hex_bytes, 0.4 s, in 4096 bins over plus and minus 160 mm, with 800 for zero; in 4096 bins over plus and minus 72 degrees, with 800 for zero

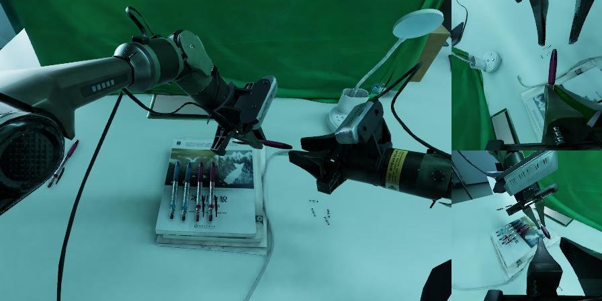R 147 345 327, -71 40 58, 64 1 77, 36. L 77 374 380, 63 77 3, -43 39 -81, 8. Camera 518, 3 73 68, 100 -4 0

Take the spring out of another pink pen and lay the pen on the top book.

7FE804860800800800C2E7FF7FE8057FC801805FFF
